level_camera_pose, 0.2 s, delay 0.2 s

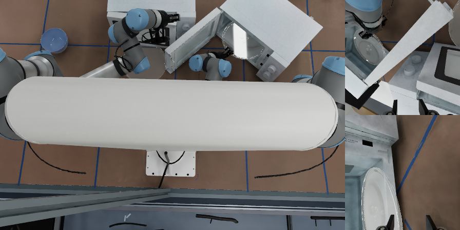R 307 1395 686, 61 67 42, -55 74 -39, 56. L 2 1115 740, 47 73 50, -88 46 15, 40. Camera 1445, 0 97 24, 100 1 0
R577849422561567542445574461056 L500779435547573550412546515040

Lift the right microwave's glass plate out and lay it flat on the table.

R577848422561567542445574461056 L500779435547573550413546515039
